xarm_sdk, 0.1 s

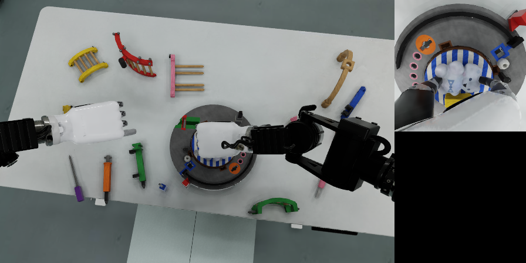R 361 -19 33, 0 0 -100, -12 99 0, 49, tips -26 126 204, -31 189 213, -39 127 163, -60 130 156, -82 134 150. L 361 212 111, 3 -9 -100, 27 -96 10, 61, tips 27 103 189, 28 197 197, 37 127 148, 58 132 142, 80 136 135. Camera 184 -1 773, 29 4 -96, 9 -100 -1
right.set_servo_cartesian([360.9, -18.9, 32.5, -179.9, -0.3, -172.8])
right.set_gripper_position(446)
right.move_thumb(-26.2, 125.7, 204.4)
right.move_index(-31.2, 188.8, 213.2)
right.move_middle(-39.0, 127.4, 163.1)
right.move_ring(-60.3, 130.3, 156.1)
right.move_little(-81.6, 133.8, 150.3)
left.set_servo_cartesian([361.4, 211.8, 110.9, 174.5, -0.5, 15.6])
left.set_gripper_position(573)
left.move_thumb(27.3, 103.3, 189.2)
left.move_index(27.7, 197.0, 197.4)
left.move_middle(36.9, 127.0, 148.2)
left.move_ring(58.4, 132.0, 141.5)
left.move_little(79.5, 136.0, 134.9)

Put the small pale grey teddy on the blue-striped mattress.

right.set_servo_cartesian([360.5, -18.6, 30.8, -180.1, -0.3, -172.9])
right.set_gripper_position(0)
right.move_middle(-38.9, 127.4, 163.0)
left.set_servo_cartesian([361.7, 211.9, 111.0, 174.6, -0.5, 15.7])
left.set_gripper_position(613)
left.move_thumb(27.4, 103.4, 189.2)
left.move_index(27.8, 196.6, 197.5)
